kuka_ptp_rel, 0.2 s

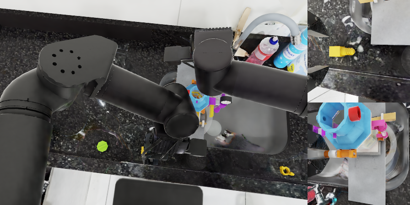R joints -82 -18 100 -88 11 73 85, 483 -112 165, 0 -25 -97, 100 0 0, 13. L joints -89 8 -119 -102 119 73 40, 247 82 77, 0 26 -96, -100 -4 -2, 58. Camera 160 48 884, 31 4 -95, 12 -99 0

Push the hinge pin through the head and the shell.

R: PTP_REL {A1 0.05, A2 0.21, A3 0.02, A4 0.10, A5 -0.03, A6 0.15, A7 -0.02}
R: GRIP(0.0)
L: GRIP(58.6)
